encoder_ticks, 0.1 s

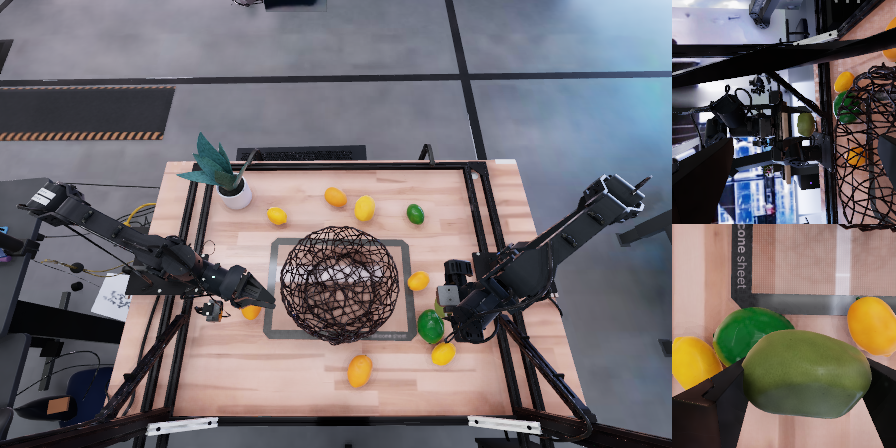R joints 37 71 52 -57 11 36, -118 -250 144, 1 30 -95, 100 -1 1, 55. L joints -24 50 24 16 -3 88, -127 153 248, -35 -92 -18, 4 17 -98, 79. Camera -253 14 919, 41 0 -91, 0 -100 0
2465,2854,2639,1399,2172,2454,55,1774,2617,2317,2235,2011,3046,79

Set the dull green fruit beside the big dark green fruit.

2438,2898,2579,1359,2072,2435,15,1773,2617,2317,2235,2011,3045,80
